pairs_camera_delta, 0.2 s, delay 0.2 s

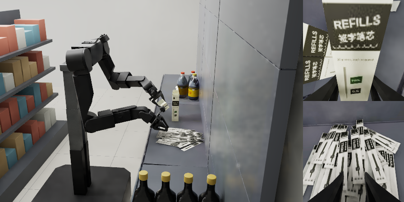R 89 164 1827, 82 56 5, -18 34 -92, 36. L 78 27 2100, 61 78 -14, -78 62 2, 46. Camera 840, 0 -94 -34

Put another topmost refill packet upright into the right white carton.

R: position x=-1 y=+12 z=-3 rotation rx=-0.2 ry=-1.5 rz=-0.9 grip=+1 | L: position x=+0 y=+0 z=+0 grip=-5
